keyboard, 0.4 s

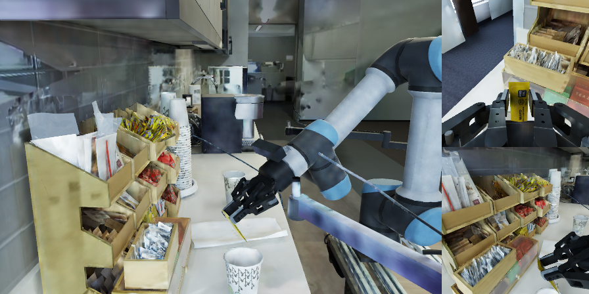R 29 332 765, -75 54 -38, -45 0 89, 27. Camera 542, 0 23 97, 100 0 0

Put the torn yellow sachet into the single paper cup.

> d12 f51 w3 j1 x12
